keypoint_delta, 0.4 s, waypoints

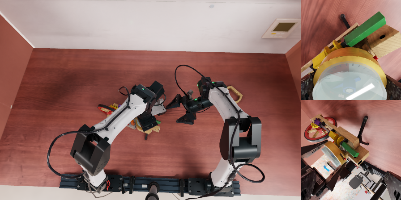R 102 795 254, -83 53 -19, 55 68 -49, 92. L -33 809 226, -3 100 -8, 46 -6 -88, 79. Camera 934, -1 93 38, 100 1 0

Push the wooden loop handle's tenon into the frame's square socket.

R500500500497497502503503498 L499498499483502537521497464
